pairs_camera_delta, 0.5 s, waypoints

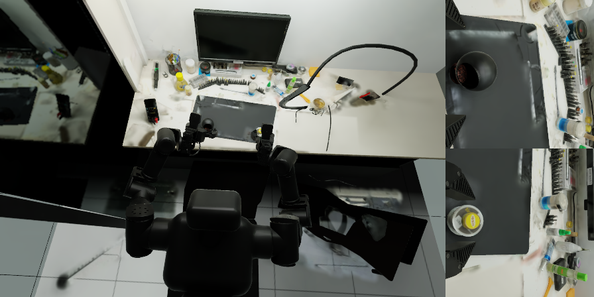R 212 -85 1215, 6 -44 90, 100 9 -2, 60. L -94 -118 1219, 21 -33 92, 95 30 -11, 108. Camera 1170, 2 -37 -93

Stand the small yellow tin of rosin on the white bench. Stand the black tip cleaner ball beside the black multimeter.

R: position x=+0 y=-13 z=+31 rotation rx=+0.0 ry=+0.1 rz=+0.1 grip=-1 | L: position x=+12 y=-24 z=+64 rotation rx=+0.0 ry=-0.1 rz=+0.0
